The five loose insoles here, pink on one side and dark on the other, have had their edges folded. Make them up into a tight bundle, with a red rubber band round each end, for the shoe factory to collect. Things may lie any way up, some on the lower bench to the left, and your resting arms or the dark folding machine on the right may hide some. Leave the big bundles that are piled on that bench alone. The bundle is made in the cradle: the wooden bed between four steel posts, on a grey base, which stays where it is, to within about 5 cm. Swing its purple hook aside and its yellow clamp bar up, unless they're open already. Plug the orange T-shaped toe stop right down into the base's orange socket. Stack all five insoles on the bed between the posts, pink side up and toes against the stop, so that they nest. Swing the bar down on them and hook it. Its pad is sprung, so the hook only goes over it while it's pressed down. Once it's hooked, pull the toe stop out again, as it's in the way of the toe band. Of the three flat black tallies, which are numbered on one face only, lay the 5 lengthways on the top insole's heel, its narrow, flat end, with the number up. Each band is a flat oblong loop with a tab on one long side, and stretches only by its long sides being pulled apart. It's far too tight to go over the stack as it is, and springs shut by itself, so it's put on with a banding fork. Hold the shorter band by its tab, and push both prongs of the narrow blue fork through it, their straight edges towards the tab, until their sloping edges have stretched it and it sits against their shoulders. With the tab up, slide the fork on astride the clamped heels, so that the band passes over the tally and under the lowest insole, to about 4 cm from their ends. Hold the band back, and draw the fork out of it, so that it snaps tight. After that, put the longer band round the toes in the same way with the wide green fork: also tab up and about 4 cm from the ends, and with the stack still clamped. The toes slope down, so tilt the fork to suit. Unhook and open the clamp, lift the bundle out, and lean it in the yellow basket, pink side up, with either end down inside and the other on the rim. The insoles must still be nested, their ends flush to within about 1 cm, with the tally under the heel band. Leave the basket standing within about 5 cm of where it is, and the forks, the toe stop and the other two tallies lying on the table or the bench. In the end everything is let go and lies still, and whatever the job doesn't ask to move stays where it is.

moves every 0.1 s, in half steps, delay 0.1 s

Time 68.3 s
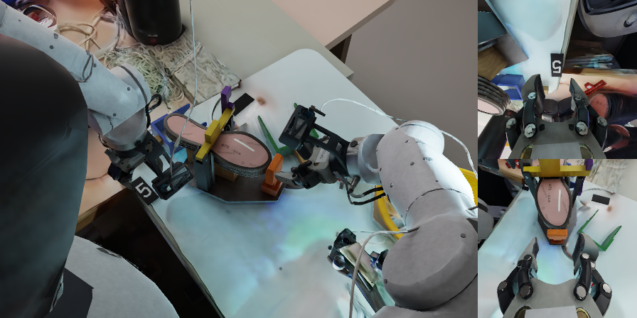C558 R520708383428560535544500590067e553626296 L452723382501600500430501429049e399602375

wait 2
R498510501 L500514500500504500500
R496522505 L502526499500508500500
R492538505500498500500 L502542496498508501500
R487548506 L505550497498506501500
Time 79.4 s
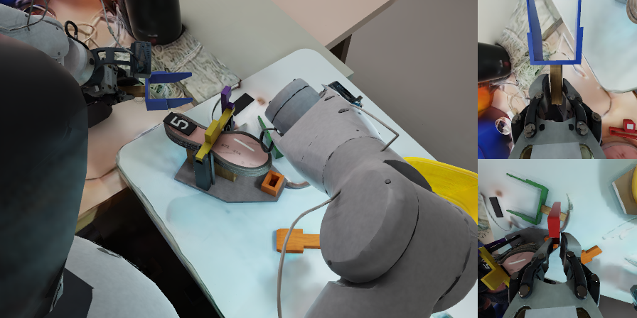C558 R529709388507594534569520430012e536607300 L443717434547583530502533406023e380607374

R400412501486486561490 L504418521531554497490
R405418502488486557490 L520412495536552497490
R412426503489488554490 L531408481539552495490
R426442501488490545490 L547408469543550494490
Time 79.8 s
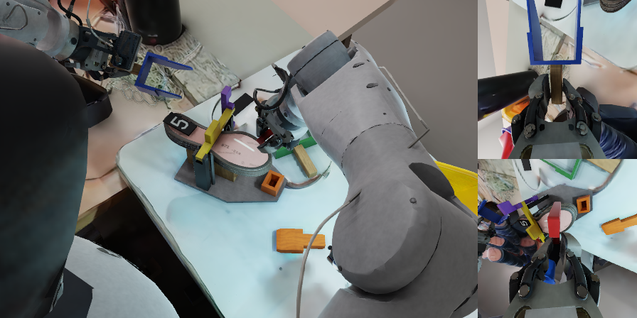C558 R508692386464591522563541434012e538607299 L446702436560575527467554422023e376601370

R438450503490492537490 L552408470546546495490
R452464502494494528490 L564408470547544497490
R463474502497496521490 L567410475550542497490
R482488502497498511490 L576412481554540500490
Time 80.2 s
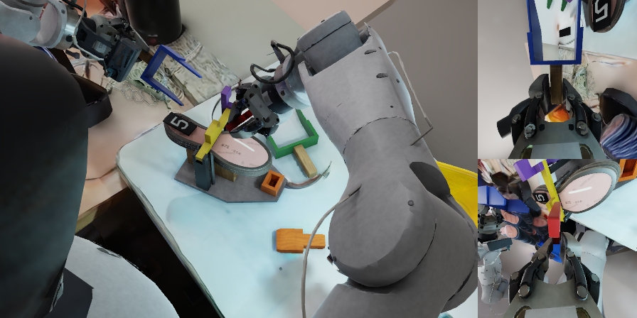C558 R496682386442581514555551434012e538610301 L457684430572564528449575459023e374594365

R494496501 L580414485555536501490
R498500501 L587420484552534503490
L585428482547530504490
L576454479539524509490
